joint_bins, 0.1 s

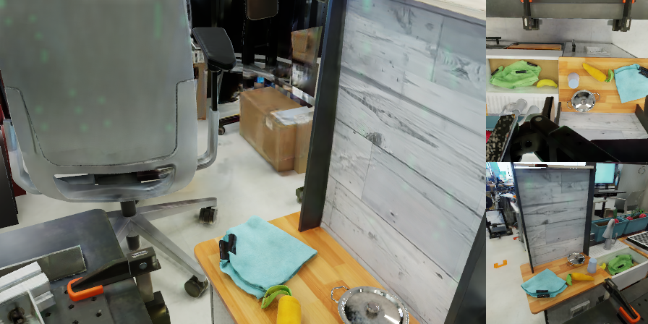R joints 5 -26 0 -141 -2 118 3, 414 33 503, 2 -3 -100, -7 100 -3, 85. Camera 273 -305 590, 35 78 -52, 91 -41 0

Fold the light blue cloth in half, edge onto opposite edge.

134 146 128 136 126 139 131 255
